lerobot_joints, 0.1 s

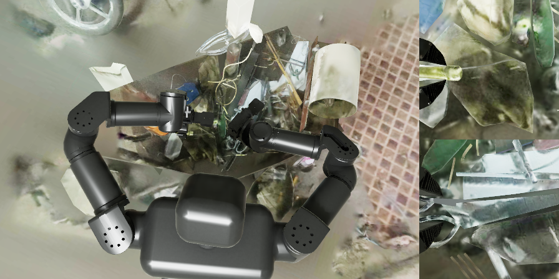R joints -80 -39 96 -116 -164 -23 -81, 397 -95 55, 4 -4 -100, -57 -82 1, 33. L joints -110 35 -116 -116 58 65 -33, 402 135 77, 0 -1 -100, -100 3 0, 19. Camera 5 3 1254, 30 2 -95, 8 -100 1
{"right_j1.pos": -79.8, "right_j2.pos": -39.1, "right_j3.pos": 96.4, "right_j4.pos": -116.2, "right_j5.pos": -163.6, "right_j6.pos": -23.5, "right_j7.pos": -80.5, "right_grip.pos": 35, "left_j1.pos": -109.9, "left_j2.pos": 34.9, "left_j3.pos": -116.1, "left_j4.pos": -116.2, "left_j5.pos": 57.8, "left_j6.pos": 65.4, "left_j7.pos": -33.4, "left_grip.pos": 20}

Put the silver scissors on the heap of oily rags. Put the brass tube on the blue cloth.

{"right_j1.pos": -82.9, "right_j2.pos": -39.6, "right_j3.pos": 94.6, "right_j4.pos": -118.3, "right_j5.pos": -165.4, "right_j6.pos": -19.0, "right_j7.pos": -82.9, "right_grip.pos": 0, "left_j1.pos": -110.2, "left_j2.pos": 30.8, "left_j3.pos": -120.6, "left_j4.pos": -101.5, "left_j5.pos": 50.0, "left_j6.pos": 56.5, "left_j7.pos": -43.7, "left_grip.pos": 0}
